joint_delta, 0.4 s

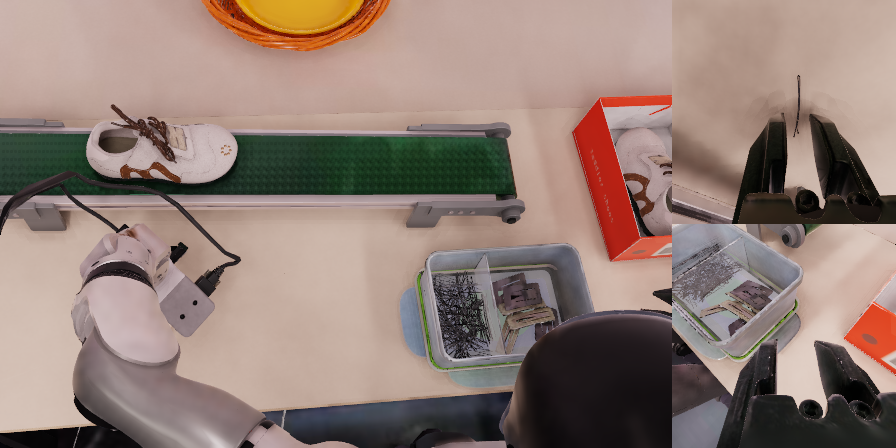R joints 10 -50 -25 11 21 5 74, 228 -284 105, 57 58 -58, 71 -71 -2, 26. L joints -71 68 -106 38 17 -27 -28, 288 313 14, 21 9 -97, -75 65 -10, 15. Camera -3 195 852, 40 -13 -91, -4 -99 12

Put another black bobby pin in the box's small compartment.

R500500500500500500500499 L510489498516500497507485
